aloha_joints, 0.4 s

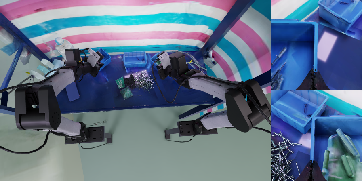R joints 25 89 40 6 -8 -6, 351 -122 84, 60 42 -68, 56 -83 -1, 2. L joints -1 95 49 -6 34 36, 385 207 89, 49 -57 -66, -76 -65 -1, 2. Camera -28 34 798, 32 -2 -95, -7 -100 0
[-0.022, 1.659, 0.857, -0.106, 0.586, 0.628, 0.02, 0.439, 1.546, 0.701, 0.100, -0.136, -0.098, 0.02]

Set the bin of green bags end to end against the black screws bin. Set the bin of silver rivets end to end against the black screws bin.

[-0.021, 1.640, 0.875, -0.135, 0.595, 0.621, 0.00, 0.434, 1.464, 0.769, -0.003, -0.142, -0.109, 0.00]
